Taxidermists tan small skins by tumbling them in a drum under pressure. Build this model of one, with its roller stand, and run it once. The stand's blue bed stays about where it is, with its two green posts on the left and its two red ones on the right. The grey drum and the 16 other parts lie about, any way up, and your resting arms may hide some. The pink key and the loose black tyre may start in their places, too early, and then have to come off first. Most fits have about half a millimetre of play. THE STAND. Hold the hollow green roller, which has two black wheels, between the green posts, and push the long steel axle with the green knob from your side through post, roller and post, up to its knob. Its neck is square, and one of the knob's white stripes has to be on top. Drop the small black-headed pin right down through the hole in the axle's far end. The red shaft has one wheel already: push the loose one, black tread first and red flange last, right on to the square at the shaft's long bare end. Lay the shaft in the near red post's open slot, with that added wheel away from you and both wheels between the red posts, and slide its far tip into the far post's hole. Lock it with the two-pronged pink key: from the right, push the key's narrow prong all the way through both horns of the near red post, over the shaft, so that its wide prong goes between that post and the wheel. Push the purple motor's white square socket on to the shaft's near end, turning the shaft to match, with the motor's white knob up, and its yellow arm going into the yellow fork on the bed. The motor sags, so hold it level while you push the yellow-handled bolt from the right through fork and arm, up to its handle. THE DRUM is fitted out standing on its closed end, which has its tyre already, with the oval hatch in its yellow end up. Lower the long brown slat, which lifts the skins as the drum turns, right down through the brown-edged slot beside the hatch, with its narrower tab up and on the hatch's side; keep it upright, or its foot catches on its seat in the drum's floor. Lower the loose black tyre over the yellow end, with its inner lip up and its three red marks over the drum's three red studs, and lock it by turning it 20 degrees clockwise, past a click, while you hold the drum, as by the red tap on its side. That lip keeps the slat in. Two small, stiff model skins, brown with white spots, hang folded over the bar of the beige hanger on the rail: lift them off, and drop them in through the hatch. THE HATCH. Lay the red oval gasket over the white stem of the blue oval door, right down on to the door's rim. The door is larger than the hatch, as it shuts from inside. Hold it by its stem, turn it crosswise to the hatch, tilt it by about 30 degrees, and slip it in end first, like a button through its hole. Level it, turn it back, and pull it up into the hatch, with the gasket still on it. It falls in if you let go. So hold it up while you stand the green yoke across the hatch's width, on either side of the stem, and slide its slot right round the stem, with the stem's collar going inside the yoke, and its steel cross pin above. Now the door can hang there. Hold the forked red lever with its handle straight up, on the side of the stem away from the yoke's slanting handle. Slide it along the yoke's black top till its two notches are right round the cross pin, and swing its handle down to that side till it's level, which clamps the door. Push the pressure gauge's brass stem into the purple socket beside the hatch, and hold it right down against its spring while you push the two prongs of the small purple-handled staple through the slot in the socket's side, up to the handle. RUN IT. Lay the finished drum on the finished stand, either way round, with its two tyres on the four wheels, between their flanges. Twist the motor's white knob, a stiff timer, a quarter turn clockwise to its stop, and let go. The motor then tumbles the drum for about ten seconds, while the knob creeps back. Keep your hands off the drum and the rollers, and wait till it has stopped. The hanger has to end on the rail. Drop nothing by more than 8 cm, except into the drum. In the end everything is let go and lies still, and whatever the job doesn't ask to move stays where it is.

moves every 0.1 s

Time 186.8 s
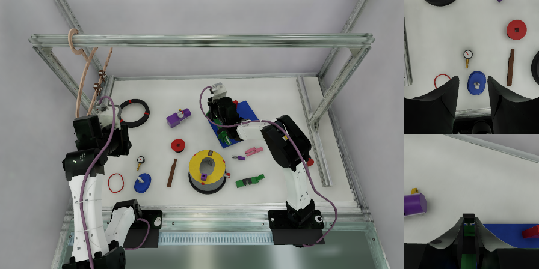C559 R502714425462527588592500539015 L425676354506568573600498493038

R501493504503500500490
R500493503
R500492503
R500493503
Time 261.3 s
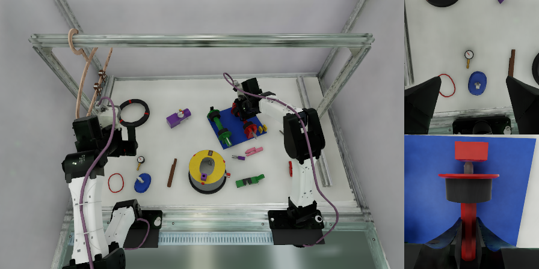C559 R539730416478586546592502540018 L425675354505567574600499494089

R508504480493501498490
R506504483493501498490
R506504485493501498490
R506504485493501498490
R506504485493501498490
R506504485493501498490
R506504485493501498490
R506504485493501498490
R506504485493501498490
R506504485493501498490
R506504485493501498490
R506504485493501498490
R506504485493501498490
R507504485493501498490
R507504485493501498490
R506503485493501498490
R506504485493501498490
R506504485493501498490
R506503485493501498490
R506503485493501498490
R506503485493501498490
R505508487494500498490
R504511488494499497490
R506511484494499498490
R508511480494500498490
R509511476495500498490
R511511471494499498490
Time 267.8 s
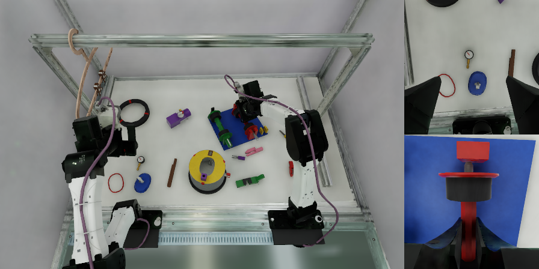C559 R540730415478585548592502540018 L425675354505567574600499494089

R505503487494501499490
R505502488495501499490
R504502487495501499490
R504502487495501499490
R505503487495501499490
R505502488495501499490
R505502488495501499490
R505502488495501499490
R505502487495501499490
R505502488495501499490
R504503487495501499490
R505503487495501499490
R505502487495501499490
R505502488495501499490
R505502488495501499490
R505502488495501499490
R504501489496501500490
R504501490497501500490
R503500492499502501490
R503499493500502501490
R503498494501502502490
R502497496503502502490
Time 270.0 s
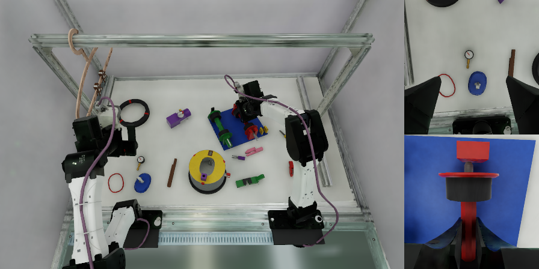C559 R540730415477584549592502540018 L425675354505567574600499494089

R502496497504502503490
R501496498504502503490
R501495500505503503490
R501494501505503504490
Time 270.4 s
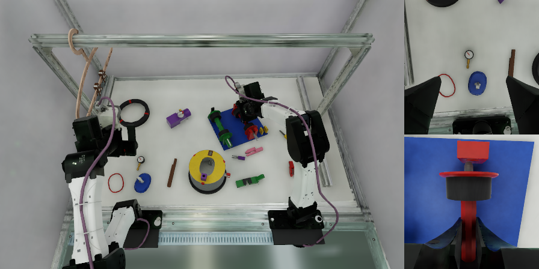C559 R540730415477583551592502540018 L425675354505567574600499494089

R501494501505503503490
R501494501504503503490
R501494501503502503490
R501494501503502503490
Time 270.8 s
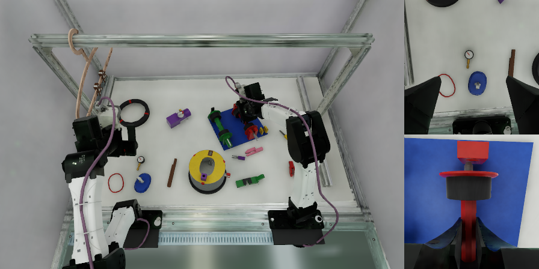C559 R540730415476582552592501540018 L425675354505567574600499494089

R501494501503502503490
R501494501503503503490
R501494501502502502490
R501494500502502502490
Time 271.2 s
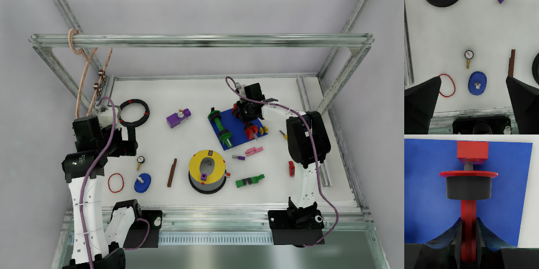C559 R540730415476582553592501539018 L425675354505567574600499494089

R501494500502502502490
R498487506508502505490
R496480512513502507490
R494475517515501508490
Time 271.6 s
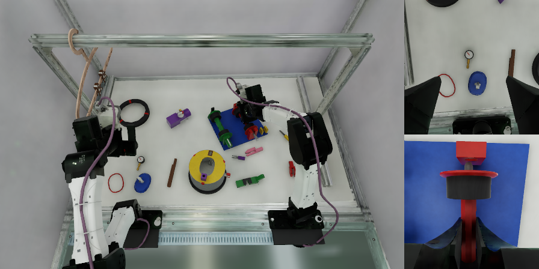C559 R540730414476579556592501539018 L425675354505567574600499494089

R492470521515501508490
R492474519511501507490
R493477517510501506490
R493479516509501506490
R494480515509501505490
R495481513508501505490
R495483512507501505490
R495484511507501505490
R496485511507501505490
R496486510506501504490
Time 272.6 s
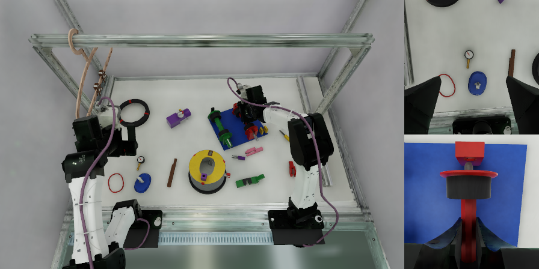C559 R540729414476578558593501538018 L425675354505567574600499494089

R496487509506501504490
R497489507505501504490
R498491506504501503490
R498492505503501503490
R499494503502501503490
R499495502502501503490
R500496502501501502490
R500496501
R500497500
R500497501
R500496501
R500496501
R500496501
R500496501
R500496501
R500496501
R500496501
R498489507506501504490
R495482512510500506490
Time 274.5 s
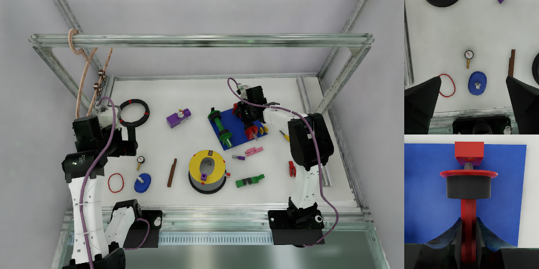C559 R540729415476577558593501538018 L425675354505567574600499494089

R493476517513500507490
R491469522515500508490
R491470522513500507490
R492470522513500507490
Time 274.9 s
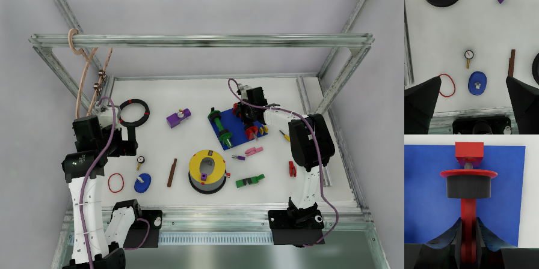C559 R540729414475576560593501537018 L425675354505567574600499494089

R492470522513500507490
R492470522513500507490
R492470522513500507490
R492470521513500507490
R492471522513500507490
R492471521513500506490
R491472521512500505490
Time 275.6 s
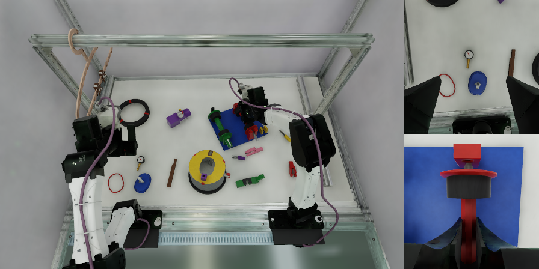C559 R540728415474575561593502537018 L425675354505567574600499494089

R492474520512500504490
R493478518510500504490
R493480517510500503490
R493480517510500503490
R493480517509500503490
R493485516509499503490
R493489515508499503490
R494493513506499502490
R495495511505499502490
R496497509504499501490
R496499508503499501490
R497501506
R498503504501500501490
R498506502500500500490
R498505502
R498505502
R499505502
R499505502
R499505502
R498505502
R499505502
R499505503
R499507501
R499509500501499501490
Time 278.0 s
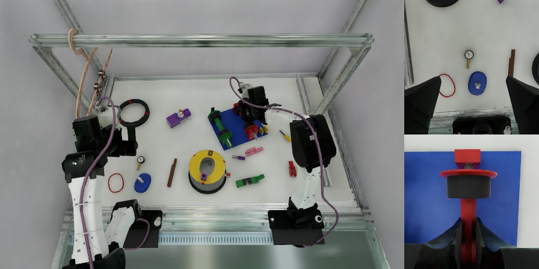C559 R540727416474574562593503536018 L425675354505567574600499494089

R499509500
R500509500
R498507499
R498506500
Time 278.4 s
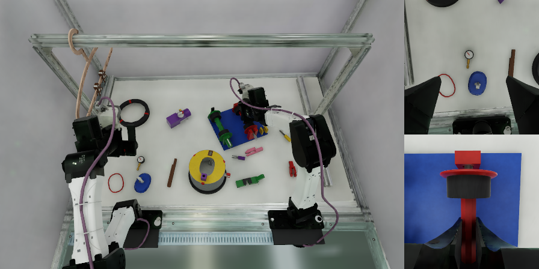C559 R540728416473572563593503537018 L425675354505567574600499494089

R498505501
R498504503
R497504504
R496503505
R496502505
R497502505
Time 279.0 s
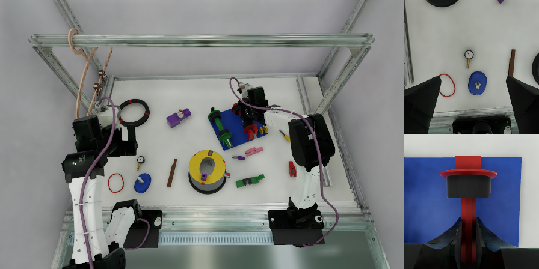C559 R539728417472572564593503537018 L425675354505567574600499494089

R498502503
R499502502497500499490
R499502500497500499490
R500502500497500499490
R500502500497500499490
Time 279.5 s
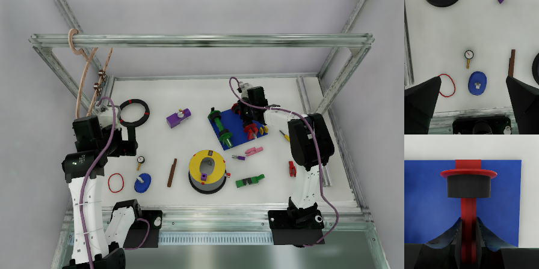C559 R539728418472571564593503537018 L425675354505567574600499494089

R500502500497500499490
R500502500
R500502500
R500503500
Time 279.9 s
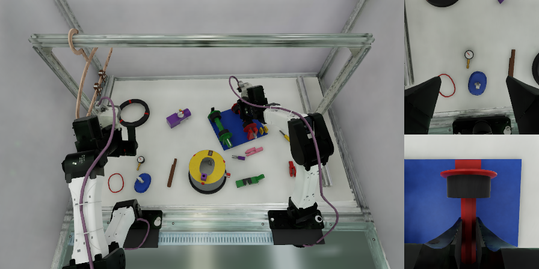C559 R539728418473573563593503537018 L425675354505567574600499494089

R500503500
R500503500
R500503500499500500518
R500503500499500500518
